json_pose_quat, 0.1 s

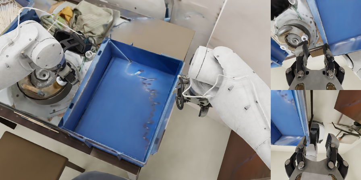R 486 -63 214, -3 1 -100, 5 -100 -2, 67. L 437 341 190, 12 -5 -99, -38 -92 0, 47. Camera 180 -4 996, 34 14 -93, 38 -92 0
{"right": {"position": [0.486, -0.063, 0.214], "rotation": [0.008, -1.000, -0.026, 0.013], "gripper": 0.067}, "left": {"position": [0.437, 0.341, 0.190], "rotation": [0.013, 0.979, -0.194, 0.063], "gripper": 0.047}}

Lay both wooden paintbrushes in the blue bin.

{"right": {"position": [0.491, -0.098, 0.226], "rotation": [-0.001, -0.999, -0.034, -0.003], "gripper": 0.068}, "left": {"position": [0.419, 0.353, 0.192], "rotation": [0.017, 0.968, -0.242, 0.068], "gripper": 0.046}}
